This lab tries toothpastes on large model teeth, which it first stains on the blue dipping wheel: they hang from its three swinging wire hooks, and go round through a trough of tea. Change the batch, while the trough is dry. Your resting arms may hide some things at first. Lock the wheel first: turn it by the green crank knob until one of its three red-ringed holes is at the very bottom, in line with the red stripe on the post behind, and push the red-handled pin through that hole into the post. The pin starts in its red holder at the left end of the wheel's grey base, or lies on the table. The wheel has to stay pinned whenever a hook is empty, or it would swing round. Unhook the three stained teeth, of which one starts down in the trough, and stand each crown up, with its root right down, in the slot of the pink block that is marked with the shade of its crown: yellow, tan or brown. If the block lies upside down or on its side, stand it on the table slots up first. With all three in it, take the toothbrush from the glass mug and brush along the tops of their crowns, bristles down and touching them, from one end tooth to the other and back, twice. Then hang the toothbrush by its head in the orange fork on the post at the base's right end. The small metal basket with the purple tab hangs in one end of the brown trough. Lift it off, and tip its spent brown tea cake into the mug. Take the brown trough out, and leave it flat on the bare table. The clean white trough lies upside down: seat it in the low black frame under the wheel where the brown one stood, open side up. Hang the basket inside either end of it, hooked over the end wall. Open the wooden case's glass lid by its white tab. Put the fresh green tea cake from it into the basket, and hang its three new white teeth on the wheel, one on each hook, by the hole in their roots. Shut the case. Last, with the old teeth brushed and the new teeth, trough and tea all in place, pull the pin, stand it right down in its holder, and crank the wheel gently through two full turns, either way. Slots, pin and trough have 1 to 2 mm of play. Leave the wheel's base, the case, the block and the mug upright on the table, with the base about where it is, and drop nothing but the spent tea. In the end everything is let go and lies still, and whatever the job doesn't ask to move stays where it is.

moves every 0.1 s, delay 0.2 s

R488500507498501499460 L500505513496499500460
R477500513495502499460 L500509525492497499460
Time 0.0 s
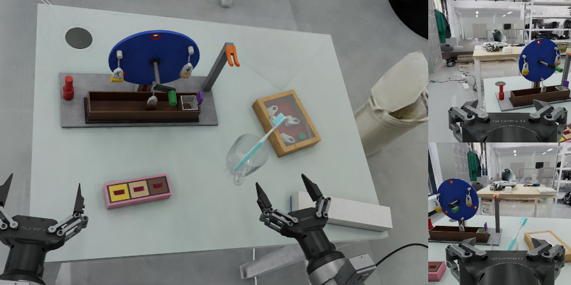C559 R596680331470526592595502530102e643660179 L491679319502527596600501497102e483659156

R459494522494502499460e487531541 L502511542489496498460
R450492528493502498460e481537556 L503516551486495498460e493540576
R441491530492501498469 L503516557485494498468e443520595
R442493531492502498481 L503518557484495499480
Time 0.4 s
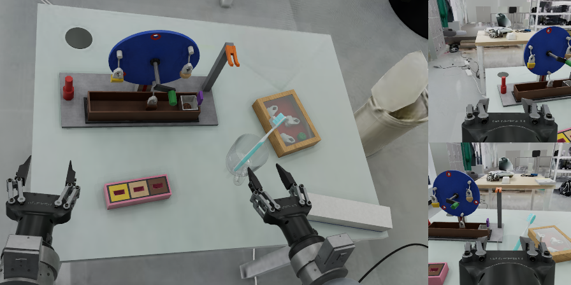C559 R584682338475537589597501526049e640668193 L491686333497543590600499504050e477666176

R442493531492502499494e537510632 L499522557482496501492e414472617
R443497532491501494500e535493650 L498523559481495501500e444466616
R442498533490501492500e498487637 L494523559482494502500e472466608
R443495535491502493500e468484612 L494520556484494501500
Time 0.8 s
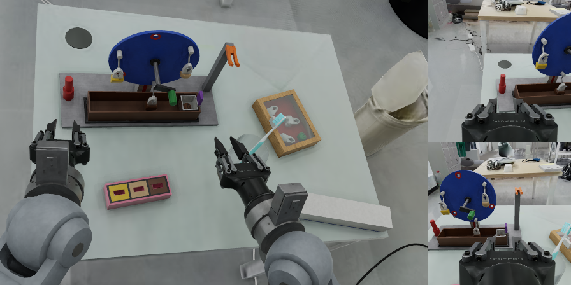C559 R566680347478547585597505522030e638676222 L493692353495561579599496510030e457666210

R455492529495501496500 L495519542487495501500
R468496520496501497500 L496513533490496500500e503475551
R484501509497501498500e486493522 L496510516494498500500e499483526
R494498504 L494503506
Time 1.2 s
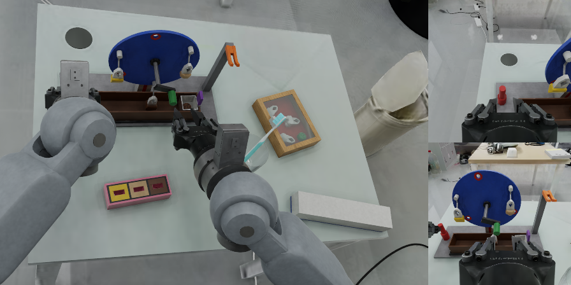C559 R545679358485560579598500518030e630672261 L493700374490577563598498518030e453655244

L499503499
hold
hold
hold
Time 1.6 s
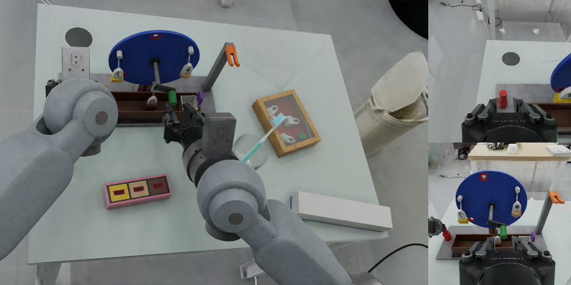C559 R544679359485560579598500518030e628670266 L492700375489578562598499519030e452651250

hold
R499504506 L498506503
R498508510 L496510506
R499508511e512487518 L496511507500499501500e494488509
R499506508e516484521 L498506506e490483510
R501502508 L498504505
R500504506 L497505505
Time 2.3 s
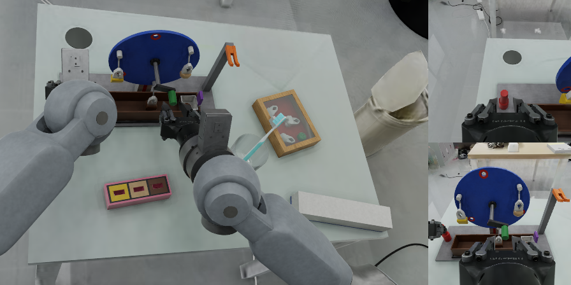C559 R542682362485560578598501518030e629668269 L491704377488578562598500519030e452649251

R499505506e510487515 L498506505e494487508
R499504507e513483519 L499505505e492483510
R501502508 L498504505
R500502504 L499504503
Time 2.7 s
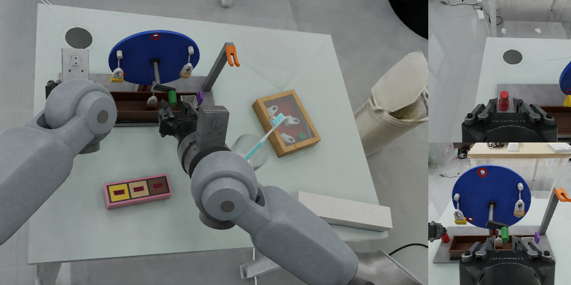C559 R542683364485560578598501518030e632664274 L490706379488578562598500520030e450645254

R500502501e506493507 L499501502
Re506493507 L501499502e496492504
R501499501501499500470 L501498501500500500476e496492504
R500500500501499500470 L499499501500500500476
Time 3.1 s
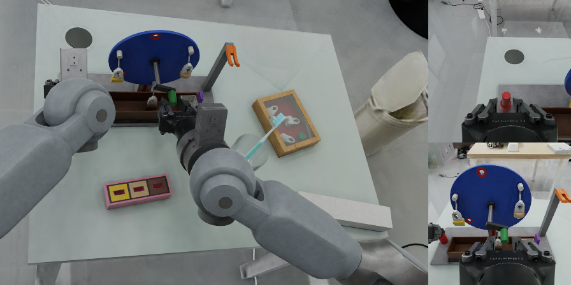C559 R542684366485560579598500518030e634661278 L490707380488578562598500520030e448643255

R500500500500500500480 L499499500500500500485
R500499500500500500487 L500500500500500500493
R500499500500500500487 L500500500500500500493
R500499500500500500487 L500500500500500500493
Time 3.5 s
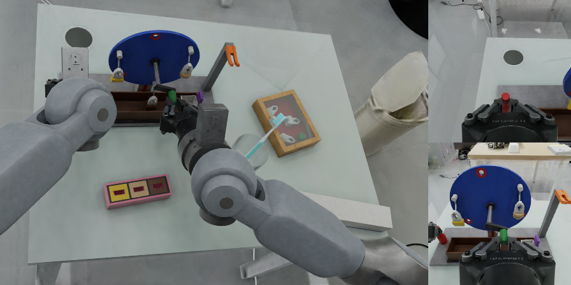C559 R542684366485560579598500519014e635660279 L490707380488578561598500520014e448641256

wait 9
L500490500
L500480500
L501473501
Re505489511 L502473500502501501490e489479505
Re506487513 L508481495506507507490e485479501
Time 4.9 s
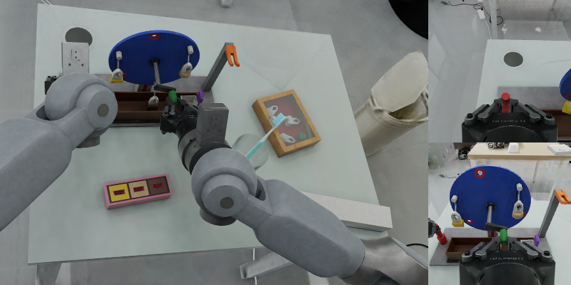C559 R542684366485560579598500519014e636659280 L490702380487578561598500520015e446639256

L513490490509513514490
R498503500 L524499482510517518490
R496507499 L527498481511519520490
R495509499 L527499479512520520490e491490495
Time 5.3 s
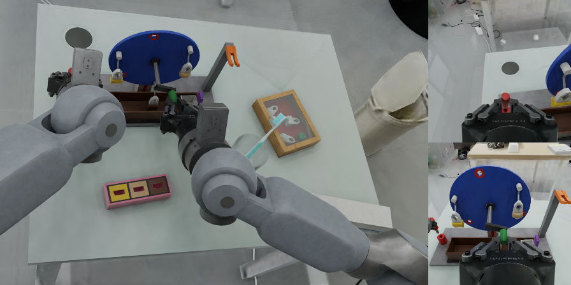C559 R542684366485560579598500519014e637657282 L493696377484568572598517507015e442634255

R494508499e498495506 L526498479512519520490e491489497
R493507498e497495507 L526498479512519521490
R492506498 L526497481512519521490
R491506498 L524498480512519521490
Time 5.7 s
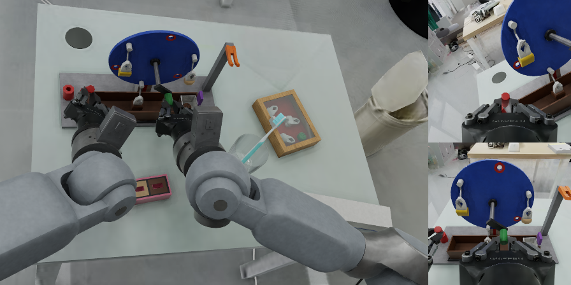C559 R541687366485560579598500518014e636656283 L503695369488549587587547486015e439631253

R490505498 L523498480512519521490
R489503498 L524499480512519521490
R489501498 L523499481512518521490
R493500498 L522499481512518521490
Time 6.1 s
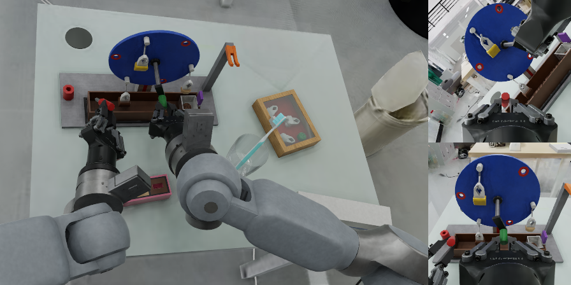C559 R538688365485560579598500518014e634656283 L512693363499532595566571477015e438630253

R496500499 L521499481512518521490
R498500500500500500517e501495505 L520499482512518521490
R498499499500500500517e501494506 L520500483512518521490
R498499500501500500514 L520505499512518522490
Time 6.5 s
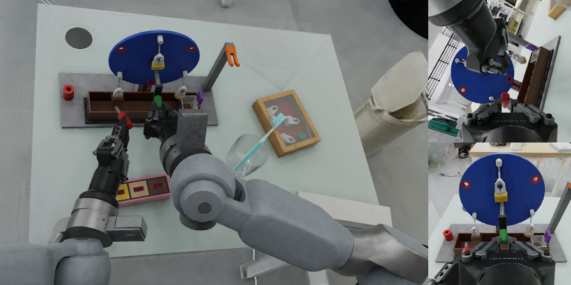C559 R536689365485560579598500518014e632657284 L522692354518516597535591479015e437627255

R499501500501500500505 L521509513513518522490
R501495491 L517512533511514517490
R503489482 L511518545507510513490
R508488471 L506513542506506509490
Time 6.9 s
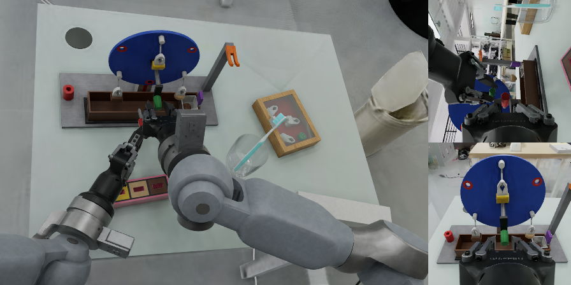C559 R536688365486559579598500518029e633656285 L531695355539508592503599490015e440623261

R514491466 L502509533505504507490
R526497465 L501506516502502504490
R534500466 L500501506
R543501477
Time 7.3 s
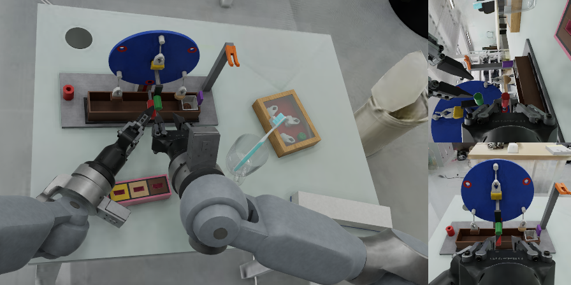C559 R543683353486559579598500518030e640656280 L534700369546507588490599497015e448623269

R544500486e545494473
R537499493e536495476
R527500494
R512500497
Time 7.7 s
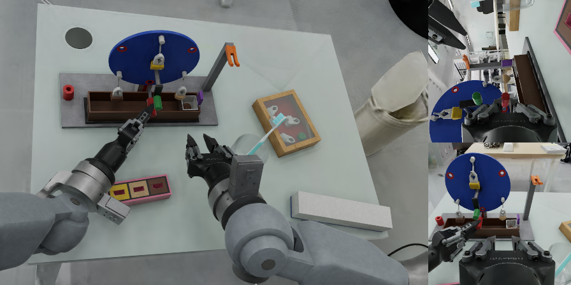C559 R559684347486559579598500518030e655655273 L534700369546507588490599497015e448623270

R504500499
hold
hold
hold
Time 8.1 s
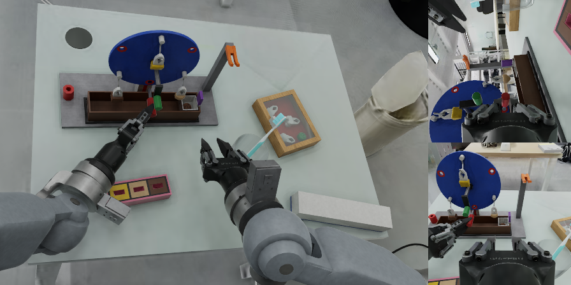C559 R563684346486559579598500518030e659653270 L534700370546507588489599497015e448623270

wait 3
L500500503
L501500506
L501499506
L500499507501499499490
L499500507
L499501506
L498500505
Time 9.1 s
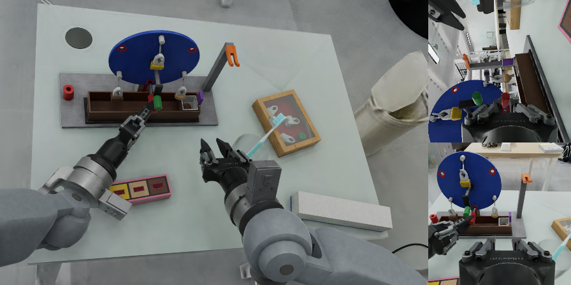C559 R563684346485559579598500518030e659653270 L534700372546506589490599498015e449624271

L498500505
L498500505
L497500504
L496500502
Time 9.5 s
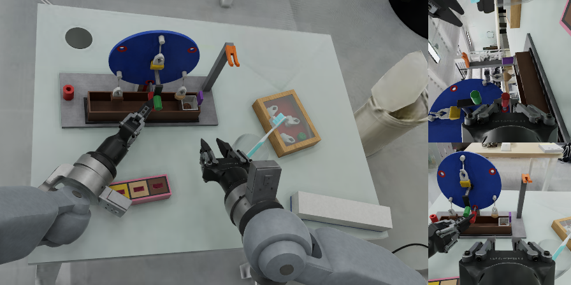C559 R563684346485559579598500518030e659653270 L534700374546506589490599498015e450624271

L497500501
L498500501
L498500503
L497500505
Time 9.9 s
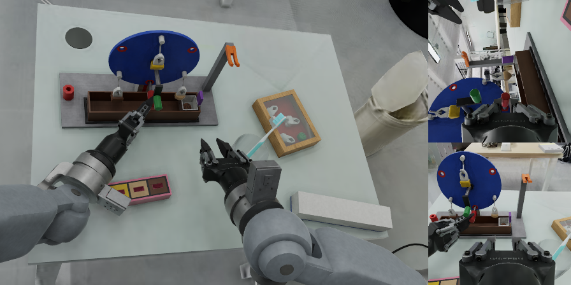C559 R563684346485559579598500518030e659653270 L533700374546506589490599498015e450624271

L498500506
L498500506
L499499507
L498499508
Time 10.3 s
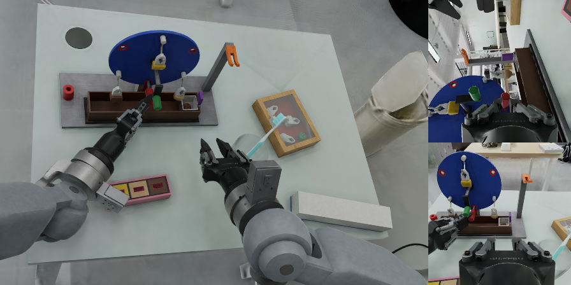C559 R563684346485559579598500518030e659653270 L532700375546506589490599498015e450624271

L499500506
L499500506
L499500507
L499500506
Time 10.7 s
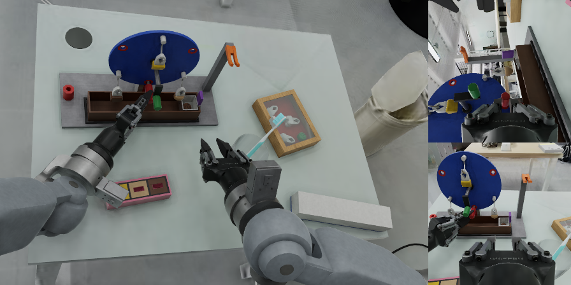C559 R563684346485559579598500518030e659653270 L532700378546506589490599498015e451624272

L500500503
hold
hold
hold
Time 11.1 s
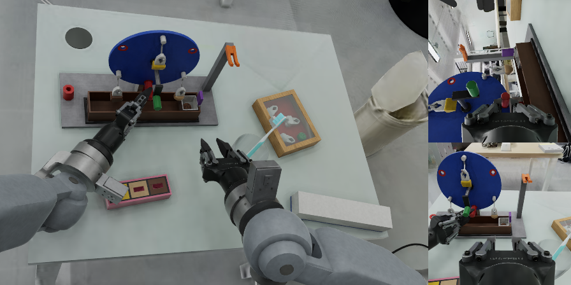C559 R563684346485559579598500518030e659653270 L532700379546506589490599498015e452624272

L500500500500500500516
L500500500500500500516
L500500500500500500513
L500500500500500500505
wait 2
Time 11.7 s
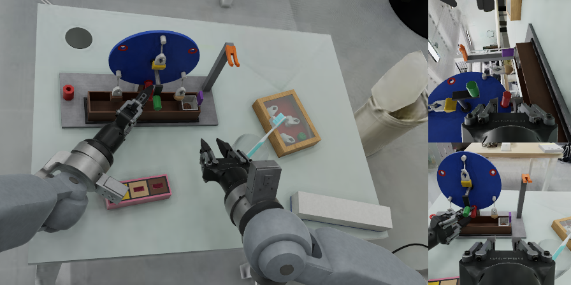C559 R563684346485559579598500518030e659653270 L532700379546506589490599498028e452624272

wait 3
L501500487
L502500474
L501498466498498494500
L500498466497497489500
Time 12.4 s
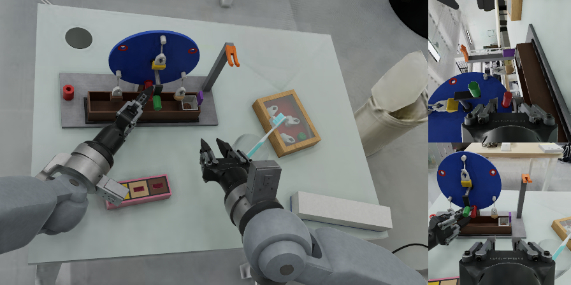C559 R563684346485559579598500518030e659653270 L532699377545506589490599499029e451624271

L496493477497494479500
L491489488496491471500
L489489491496489469500e496530475
L488488491496489469500e498529475
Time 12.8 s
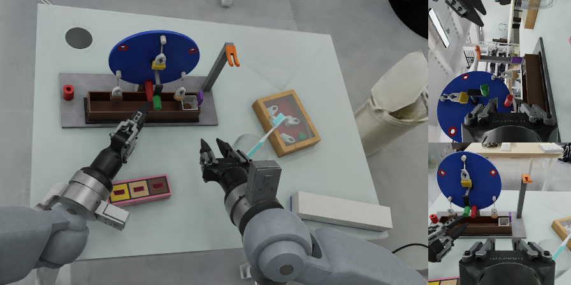C559 R563684346485559579598500518030e659653270 L530697367540499592512599495029e446628265

L488489491495489469500
L488488493496489469500
L489487492496489469500
L490489491496490469500
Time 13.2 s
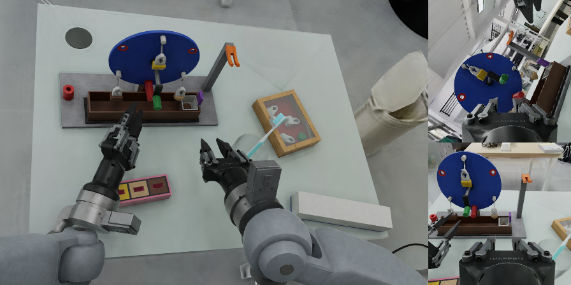C559 R563684346485559579598500518030e659653270 L524691364519490598560580496029e446639256

L491487491497490468500e503522478
L490488491496489468500e504524475
L490492493496489468500
L491493496496490468500
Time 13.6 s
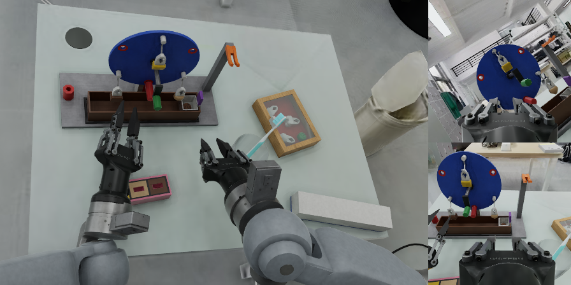C559 R563684346485559579598500518030e659653270 L520686361502491600586551503029e448646250

L494515508497491473500
L496534520498492477500e530530491
L496539521497494486500e529528491
L490533517498495492500
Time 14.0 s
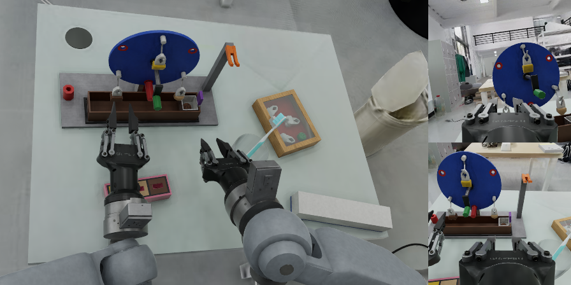C559 R563684346485559579598500518030e659653270 L518687363486498599598510514029e453653246

L494517510499498497500
L497507503
L499502499
hold
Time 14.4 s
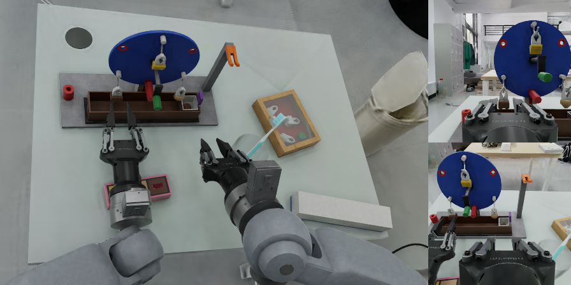C559 R563684346485559579598500518030e659653270 L516697368481502598598500519029e461660245

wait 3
L498501506
L497500511501500500500
L495498513
L497499509
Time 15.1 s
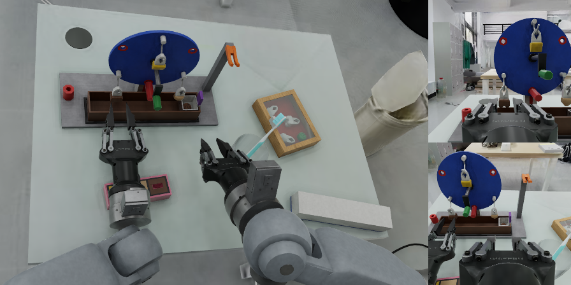C559 R563684346485559579598500518030e659653270 L516698369482502598598500518029e461660245

L498499507
L499499508
L499499509
L499499509
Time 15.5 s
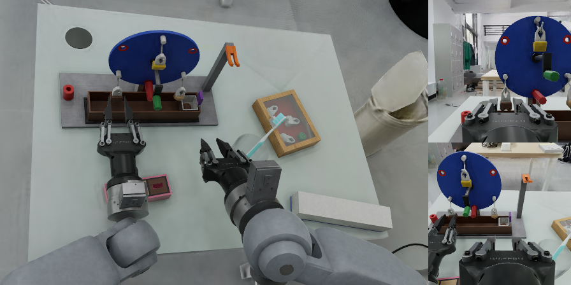C559 R563684346485559579598500518030e659653270 L515698373481502598598500519029e462660246

L499499507
L499498504
L499499502
L500499501500500500478
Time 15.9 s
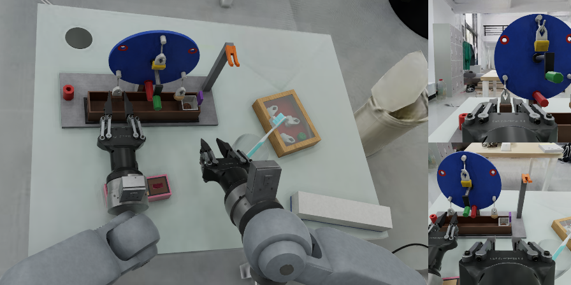C559 R563684346485559579598500518030e659653270 L514698375481502598598500519029e462660248

L500499501500500500478
L500499501500500500485
L500499501501500500490
L500499501501500500490
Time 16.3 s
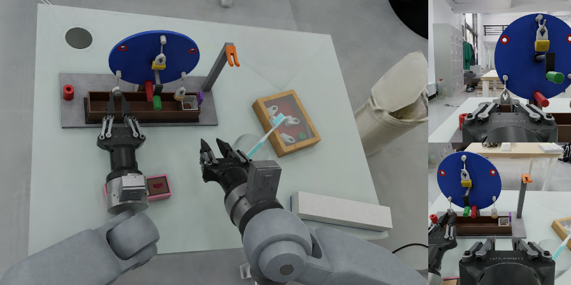C559 R563684346485559579598500518030e659653270 L514698375481502598598500519018e462660248

L500499501500500500490
hold
hold
hold
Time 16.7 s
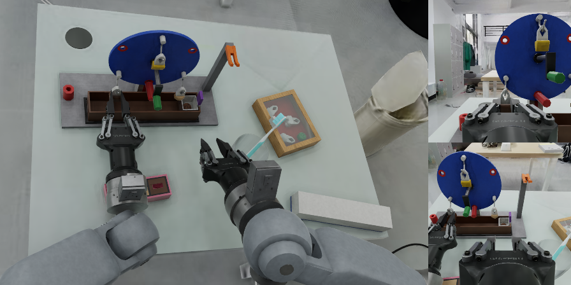C559 R563684346485559579598500518030e659653270 L514698376481502598598500519018e462660248

hold
hold
hold
hold
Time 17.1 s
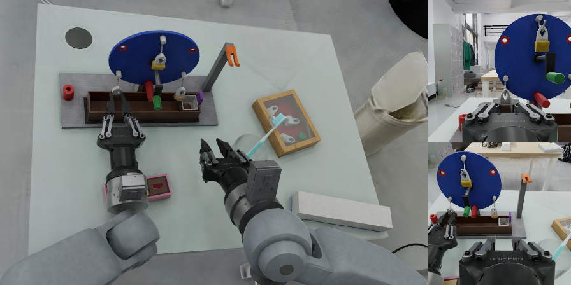C559 R563684346485559579598500518030e660653270 L514698376481502598598500519018e462660248

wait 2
R498497496506495499500 L501498499494500499490
R495495492512490498500 L501497498489500498490
R493497483517485496500 L501494497487500497490
R492495480522482495500 L502494496487500497490
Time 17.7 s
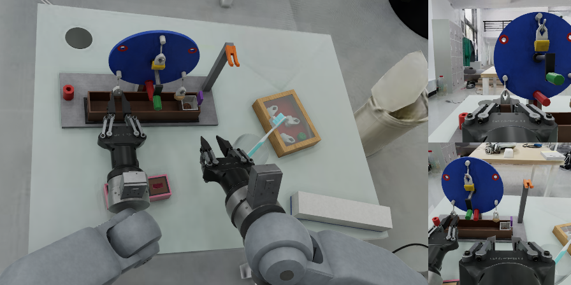C559 R562682346482554582597498523030e662652269 L514698376481508598598501519018e461659248

R492497477524481495500e529484480 L504491494490500497490
R492498478524481495500e525484482 L504489492493500498490
R494501479523481494500 L503489490496500499490
R495499481524481494500 L503488490
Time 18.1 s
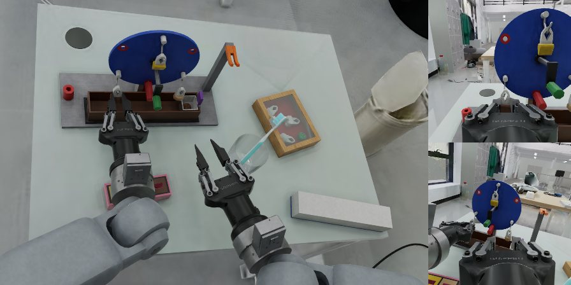C559 R556676338458521588586479546030e674645262 L515696373481526595598500519018e456655248

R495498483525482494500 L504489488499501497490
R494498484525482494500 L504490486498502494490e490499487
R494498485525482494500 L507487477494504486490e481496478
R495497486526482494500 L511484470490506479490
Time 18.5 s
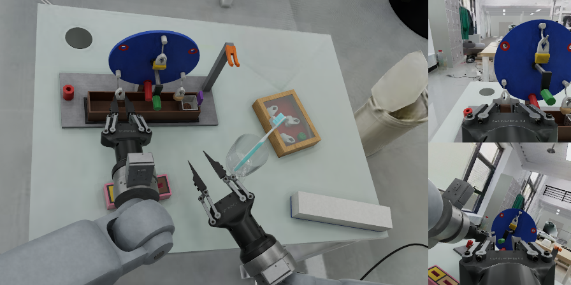C559 R553672331438496578572458555030e679640260 L516692370483529594598498519018e453653246

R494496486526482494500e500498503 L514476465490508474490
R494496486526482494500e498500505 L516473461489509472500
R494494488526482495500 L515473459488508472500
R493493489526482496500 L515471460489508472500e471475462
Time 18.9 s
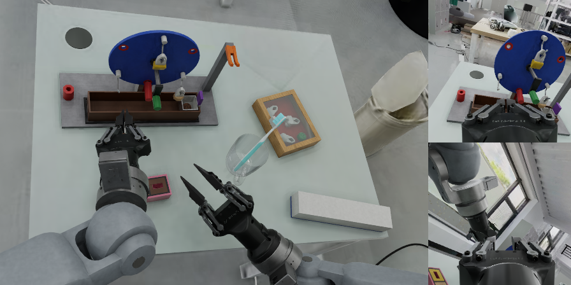C559 R548668321416474547550430551030e680637262 L520686355506547588593465512003e441648235

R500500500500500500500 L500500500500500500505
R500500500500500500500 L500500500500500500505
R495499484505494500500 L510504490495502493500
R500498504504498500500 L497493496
